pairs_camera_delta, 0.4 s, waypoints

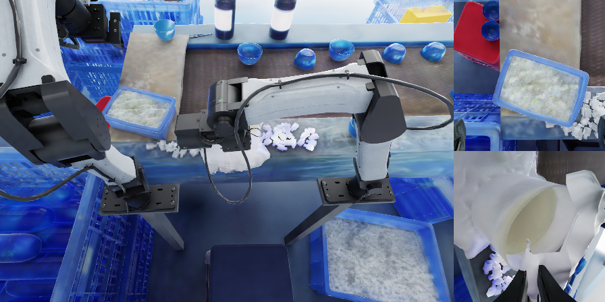R 28 -63 635, 12 -16 98, -11 -98 -15, 10. L -296 -248 561, -6 7 100, 100 -4 6, 98. Camera 677, 3 -50 -86

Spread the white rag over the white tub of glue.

R: position x=-1 y=+5 z=+10 rotation rx=+4.3 ry=+2.1 rz=-0.1 grip=-10 | L: position x=+0 y=+0 z=+0 grip=+1
